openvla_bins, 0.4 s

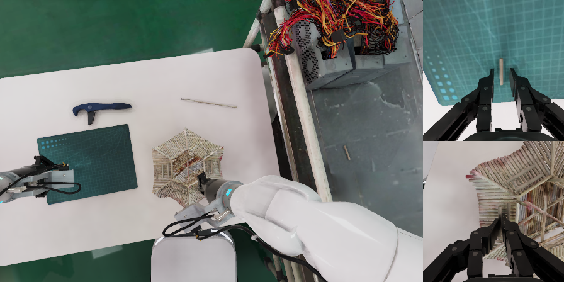R -24 138 719, -29 12 95, -54 -84 -6, 3. L -492 96 810, -11 -3 99, 1 100 3, 20. Camera 865, 7 -7 -100

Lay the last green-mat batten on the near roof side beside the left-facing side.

126 130 130 128 128 128 3 127 128 130 130 128 125 36
